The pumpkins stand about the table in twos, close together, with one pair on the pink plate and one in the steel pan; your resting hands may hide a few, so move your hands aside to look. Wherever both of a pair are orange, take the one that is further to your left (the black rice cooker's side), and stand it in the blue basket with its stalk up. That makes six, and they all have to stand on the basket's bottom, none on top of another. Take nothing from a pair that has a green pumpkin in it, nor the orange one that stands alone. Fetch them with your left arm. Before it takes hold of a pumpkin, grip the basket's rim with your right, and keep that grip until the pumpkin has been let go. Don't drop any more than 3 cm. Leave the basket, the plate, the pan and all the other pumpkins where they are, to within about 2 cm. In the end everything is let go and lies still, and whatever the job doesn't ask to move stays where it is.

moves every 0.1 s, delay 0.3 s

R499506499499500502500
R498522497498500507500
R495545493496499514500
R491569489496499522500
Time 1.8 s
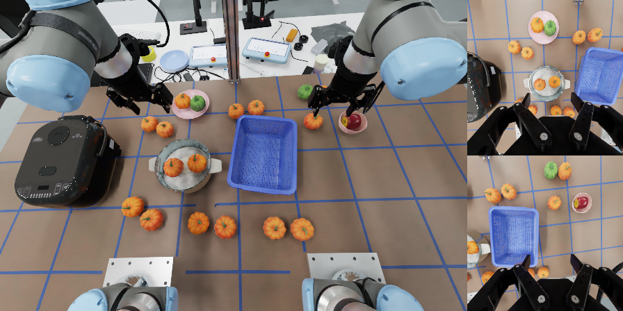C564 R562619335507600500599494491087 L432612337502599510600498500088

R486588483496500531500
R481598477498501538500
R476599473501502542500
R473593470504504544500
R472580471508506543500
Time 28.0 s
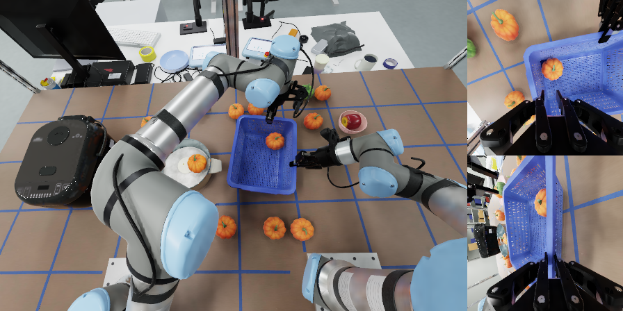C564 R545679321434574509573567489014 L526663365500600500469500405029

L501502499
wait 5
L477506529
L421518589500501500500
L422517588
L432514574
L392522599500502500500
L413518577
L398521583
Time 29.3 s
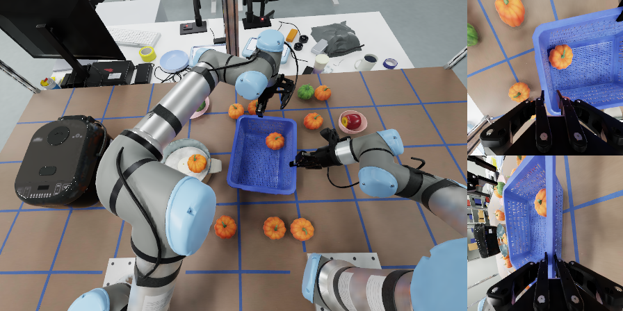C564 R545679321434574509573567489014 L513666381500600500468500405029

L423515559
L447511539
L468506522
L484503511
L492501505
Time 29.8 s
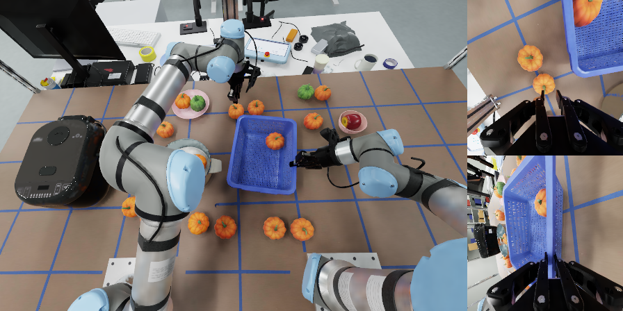C564 R545679321434574509573567489014 L487672403500600500467500406029

L496500503
L498500501
hold
hold
hold
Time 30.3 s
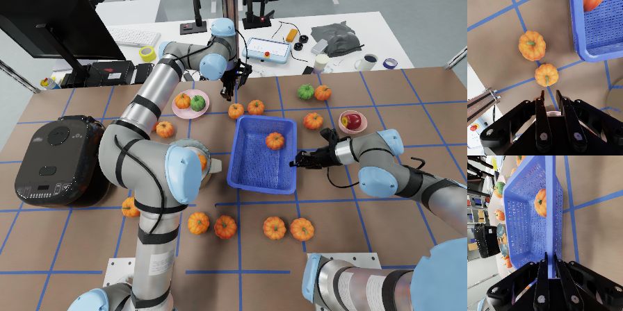C564 R545679321434574509573567489014 L483672405500600500467500406029

hold
L504505500500501500500
L507510500500502500500
L508510500
L509514500500503500500
L509515500500503500500
L508515500500503500500
L507516500500503500500
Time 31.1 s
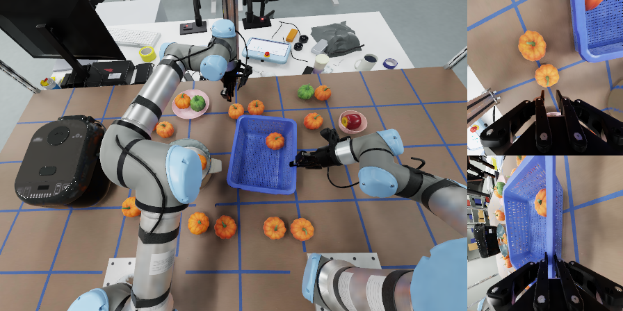C564 R545679321434574509573567489014 L484674405500600500466500406029

L506516500500503500500
L505515500500503500500
L504514500
L503513499
L502512499500502500500
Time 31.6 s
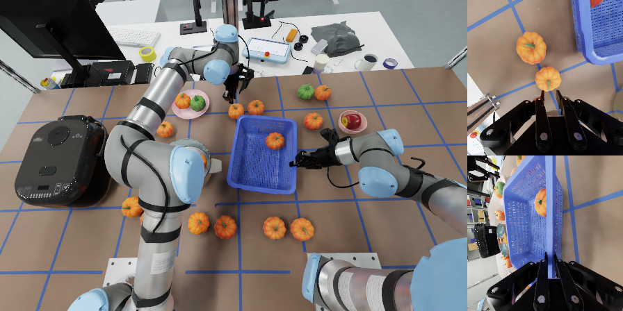C564 R545679321434574509573567489014 L486678406500600500463500407029

L502511499
L502511499
L502510500500502500500
L501509500
L501508500
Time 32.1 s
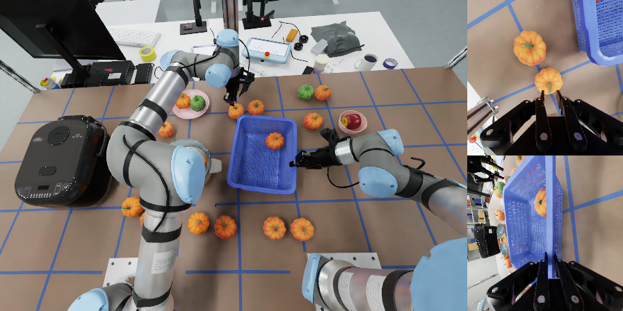C564 R545679321434574509573567489014 L487682405500600500461500408029

L501507500
L501507499
L501506499
L501506499
L501506499
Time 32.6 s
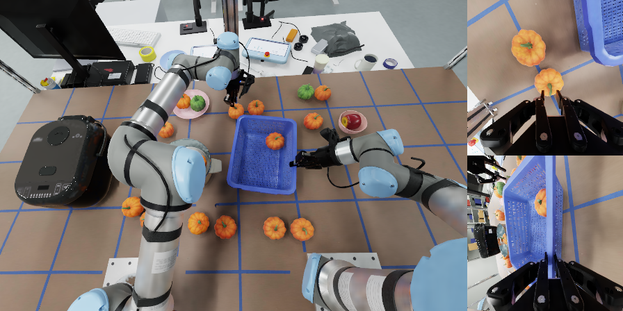C564 R545679321434574509573567489014 L487684406500600500460500408029

L501506500
L501506500
L501505500
L501505500
L501505499
